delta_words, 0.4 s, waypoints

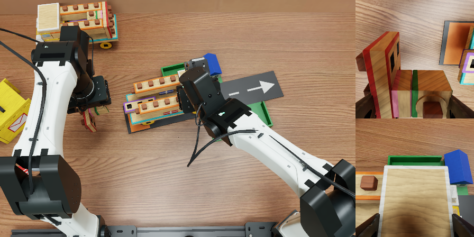R 47 741 360, -17 70 69, 97 -1 24, 63. L -220 735 301, 0 100 0, 97 0 26, 63. Camera 899, 0 94 34, 100 0 0

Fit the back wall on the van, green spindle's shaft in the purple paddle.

R left 23 up 2 near 3 ccw 1 close 41 L right 0 tipaway 0 close 41
